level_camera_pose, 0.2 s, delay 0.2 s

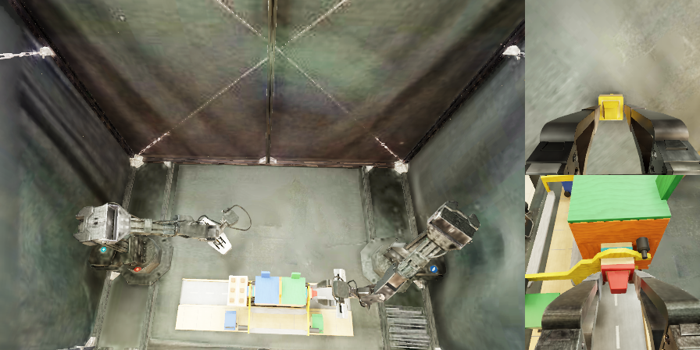R 177 1126 97, -87 49 4, 4 0 100, 30. L -167 1207 302, 16 98 14, 69 0 -73, 28. Camera 1240, 0 90 44, 100 0 0
R544781274413549504504500600030 L458802326516598514569500427028

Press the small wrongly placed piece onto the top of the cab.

R545782275413549504505500600000 L458803325515598514569500428027
